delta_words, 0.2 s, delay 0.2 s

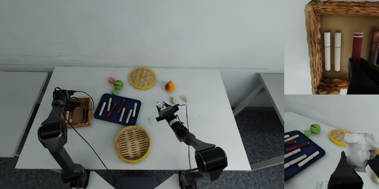R 129 865 478, -42 24 87, 87 -16 46, 43. L -444 958 496, -10 99 12, 99 8 14, 13. Camera 1045, 1 84 54, 100 -2 0

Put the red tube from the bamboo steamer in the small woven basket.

R right 1 up 2 tipaway 0 close 5 L left 6 down 37 ccw 1 close 13
